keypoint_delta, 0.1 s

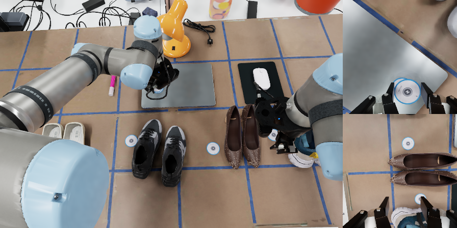R 267 614 201, 0 100 0, 1 0 100, 57. L -85 756 466, 0 100 0, -79 0 -61, 49. Camera 815, -4 91 42, 100 4 0

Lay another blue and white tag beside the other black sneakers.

R500500500500500505500500496 L493496499504500503497500496
